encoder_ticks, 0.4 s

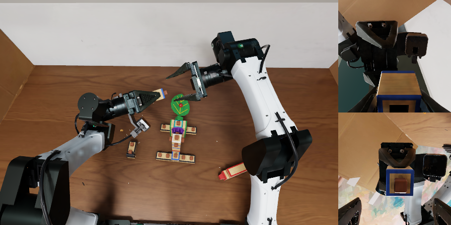R joints 15 128 136 -87 -72 65, 389 10 309, -17 93 -31, -75 -33 -57, 66. L joints -6 96 47 66 67 110, 377 64 288, 31 -95 10, 58 10 -81, 31. Camera 54 4 754, 49 3 -87, 3 -100 -2
2217,3503,3597,1054,1233,2783,66,1983,3139,2584,2796,2806,3297,31

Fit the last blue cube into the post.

2217,3504,3598,1054,1233,2783,67,1983,3138,2589,2796,2800,3291,0
